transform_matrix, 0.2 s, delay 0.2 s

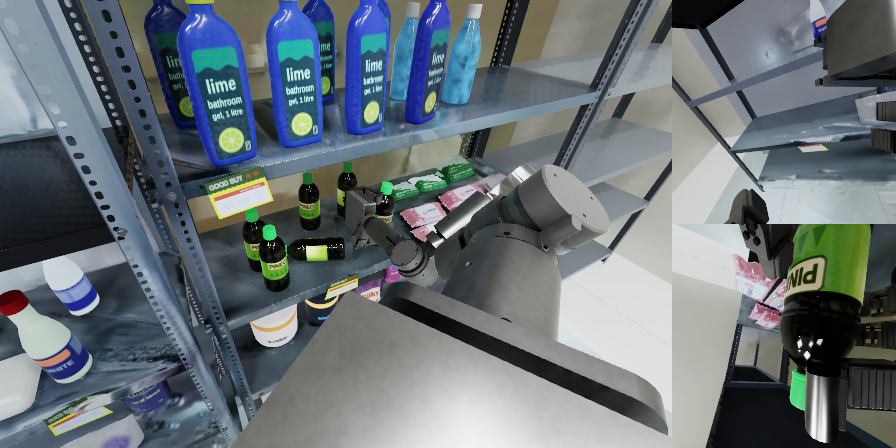R 300 -748 125, -43 -82 -37, -76 55 -35, 63, tips -59 -55 144, -77 -130 143, -49 -141 138, -6 -89 61. L 444 392 -49, 83 33 -45, 32 -94 -11, 129, tips -62 47 147, -95 192 126, -74 219 119, -11 105 32. Base. Head -59 38. Camera 27 -49 655, 41 -68 -61, -85 -52 0
right matrix: -0.494 -0.757 -0.428 0.300 -0.129 0.551 -0.825 -0.748 0.860 -0.352 -0.370 0.125; gripper: 0.063; thumb: -0.059 -0.055 0.144; index: -0.077 -0.130 0.143; middle: -0.049 -0.141 0.138; ring: -0.006 -0.089 0.061
left matrix: 0.457 0.321 0.829 0.444 0.055 -0.941 0.334 0.392 0.888 -0.107 -0.448 -0.049; gripper: 0.129; thumb: -0.062 0.047 0.147; index: -0.095 0.192 0.126; middle: -0.074 0.219 0.119; ring: -0.011 0.105 0.032
base: 0.000 0.000 0.000
head: -1.031 0.659

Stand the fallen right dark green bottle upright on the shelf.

right matrix: -0.439 -0.807 -0.395 0.296 -0.074 0.471 -0.879 -0.747 0.895 -0.357 -0.267 0.124; gripper: 0.013; index: -0.077 -0.129 0.143; ring: -0.006 -0.089 0.062
left matrix: 0.456 0.322 0.830 0.444 0.055 -0.941 0.334 0.392 0.888 -0.107 -0.447 -0.049
